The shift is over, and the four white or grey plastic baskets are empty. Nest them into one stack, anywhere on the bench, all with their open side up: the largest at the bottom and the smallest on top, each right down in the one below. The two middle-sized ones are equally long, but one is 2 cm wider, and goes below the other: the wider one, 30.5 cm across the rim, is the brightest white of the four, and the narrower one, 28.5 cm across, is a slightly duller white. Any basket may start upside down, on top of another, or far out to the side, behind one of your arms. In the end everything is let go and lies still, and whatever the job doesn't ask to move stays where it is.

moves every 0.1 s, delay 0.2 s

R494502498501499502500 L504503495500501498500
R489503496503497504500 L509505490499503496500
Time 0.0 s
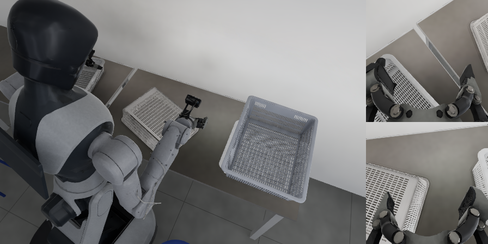C555 R517753436536556575589503455121e454749328 L378752533567561543553501415121e324737431

R479508490506494507500 L518511478498505491500e489500485
R472511485508493510500 L525515470497507488500e487500480
R465517479509491514500 L530524459494509487500
R462518477511490516500 L535524455494509484500
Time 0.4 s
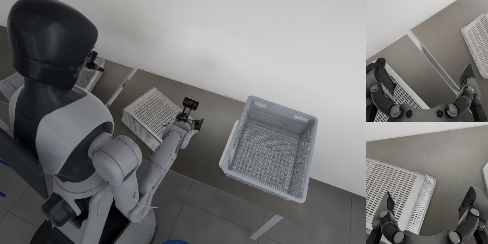C555 R509755433524552582592515463121e450748322 L385755526576553537547494412121e323738427

R465520474511490516500 L537524451492508483500e499505474
R467521474511490516500 L536522451490507484500e494501478
R471520474511490516500 L535521449487507487500
R472519474510490516500 L536516448485507488500
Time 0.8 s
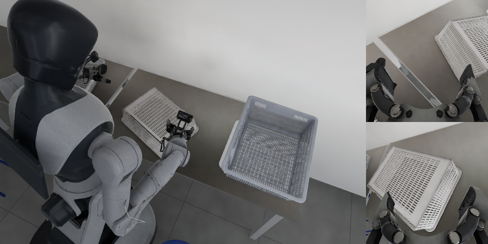C555 R495759426502540592591537482121e441744311 L398761510589537525535478409121e323739418

R474517473510489516500 L536509447484507489500e493498486
R474515474511489516500 L535505447483506490500e489495489
R487512484505494509500 L533501444482508493500
R497508494500499503500 L534497444480509494500
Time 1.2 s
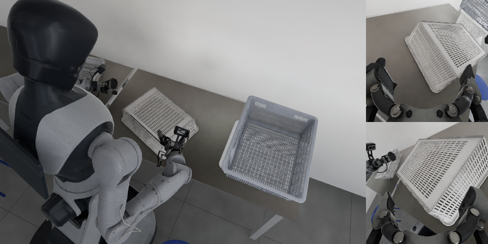C555 R481764415477518596579561508121e439739302 L414766488597523509519451415121e322740412

Re506497494 L520497467489505496500
Re506497494 L507500488497502499500
R499502498
hold
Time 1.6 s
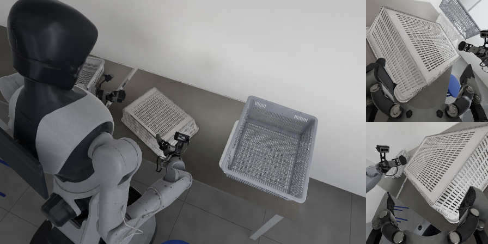C555 R480765414475517595577563509121e441738300 L423765474598518498510437423121e320739409

hold
hold
hold
hold
hold
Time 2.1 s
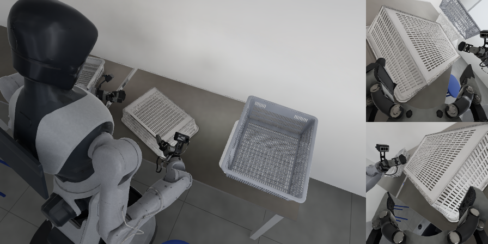C555 R480766414475517595577563509121e442738299 L423766474598518498510437423121e321739409

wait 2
R497507502 L501507498
R494514504 L503514496
R489526507 L506527493
R486533509500501501500e495505510 L508535491499501499500
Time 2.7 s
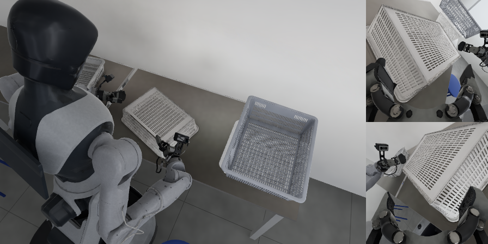C555 R479769414475518595578563509121e441738300 L423768473598518498510437423121e322739409

R486531511e499504508 L509533489e507503504
R486526510 L510527490e502501505
R489516512 L510518488
R490508513 L510511487
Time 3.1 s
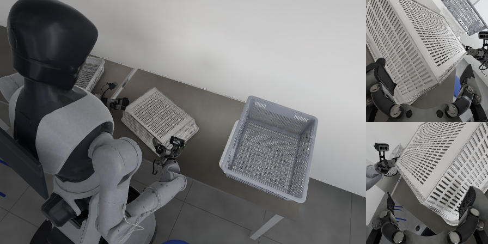C555 R474781417476518595577563508121e439740303 L427780469598517497509437423121e325741409

R494501509e507500498 L507503492
R495500505e509498494 L504502494e496498503
R492501502 L503502493e495498503
R492500502 L502503492
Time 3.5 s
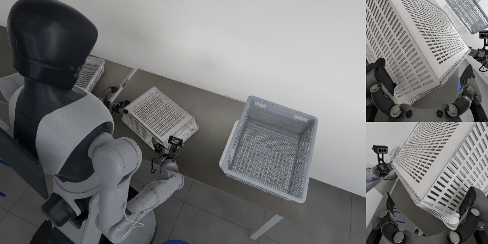C555 R473783420478518596578563507122e439741305 L428782469598518498510437423121e326741409

R493500502 L503502492
R493500502 L503502492
R493500502 L503502492
R493500502 L503502492
R493495502499498502500 L502497492498502501500
R493490503497498504500 L501492493496502502500
R493478505495497506500 L499480493492502504500
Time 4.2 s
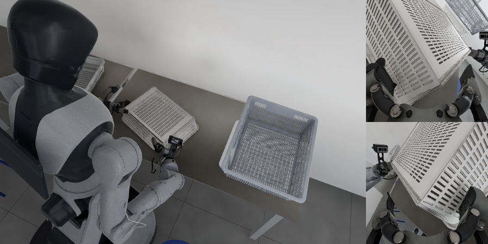C555 R473783420477519596577564506122e441740304 L428782468598519498511436424121e324740410

R494468508494496508500e519495488 L499470495490502505500e476488512
R494458510492496510500e524496490 L498461495489503506500e474486515
R492455510491495511500 L498458493487503507500
R493451511492495512500 L498455494486502506500
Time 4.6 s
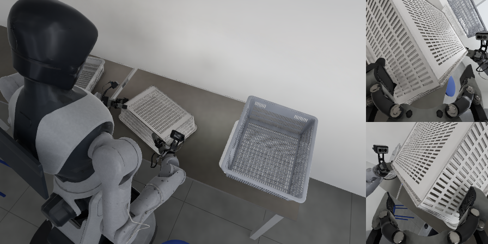C555 R473774422473528592568573498122e447739301 L427773469596527495517427434121e317737414

R494451511492496512500 L497454495485502506500
R495451511492496512500 L496455495485503505500
R495451511492495512500 L497455497486502504500
R494446510497495512500 L493451496487502501500
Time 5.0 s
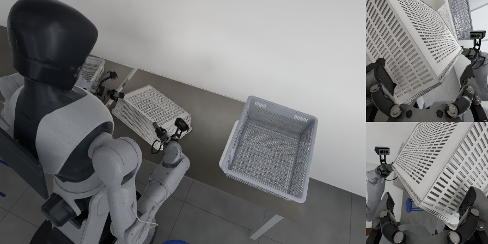C555 R473759424464537586553583486122e456740303 L423757470592537487527416452121e311732420

R494440508501495511500 L490445494489503498500
R494445506501495512500 L488449494489502497500
R496451505501495511500 L489454495489501496500
R497462505501495509500 L491465496490501496500
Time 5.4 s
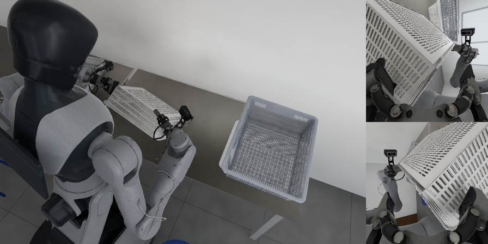C555 R473740427454535582538591482122e466742310 L419738470591535480528410468121e308729425

R497470505501496508500e523496508 L494473495492501497500
R497483503501498505500e516495501 L498485496496501498500
R496494500 L500492496
R495497500 L501497496
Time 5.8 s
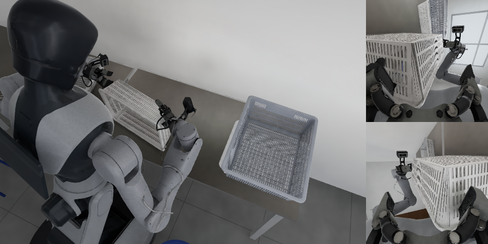C555 R473729428449530580529594483122e473742314 L416728470592530477526406478121e307728426

R494497500 L502497496
R495497500 L502498496
R495497500 L502498496
R494497500 L502498496e498497502
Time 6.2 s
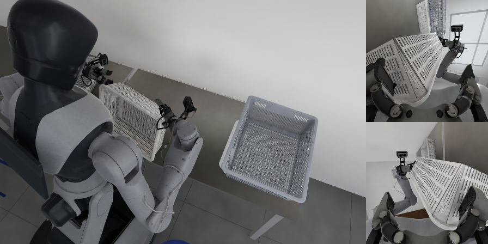C555 R473729428449530580529594483122e474741314 L415728470592530477525406478121e307728426

R494497500 L502498496e498497502
R495497500 L501498495
R495497500 L501498495
R495497500 L502497496
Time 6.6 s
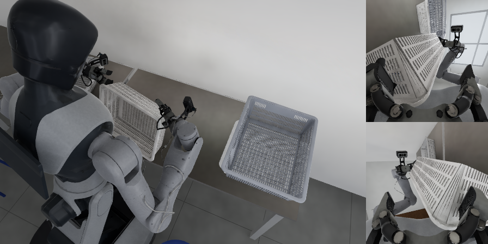C555 R473729428449530580529594483122e474741314 L416728470593530477525406478121e306727427

R495497500 L502497496
R495497500 L502497496
R495497500 L502498496
R495497500 L501498496
R501502507 L507503504
R507508514501499502500 L512508511498500498500
R512512521501500504500 L516513519497500498500
R515513525502500504500 L519515523496499498500
R510508519502500503500e512499512 L515510516497500498500
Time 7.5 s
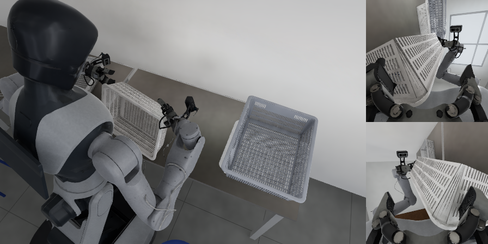C555 R477732433448529580527595483122e476742317 L419732475593529477525405480121e309728430

R511506520501500503500e513498513 L516508516497500498500
R513508523501500504500 L519509521496499497500e518503518
R514507523501500504500 L518509521496499497500e517502517
R514508525501501505500 L519509520496499498500
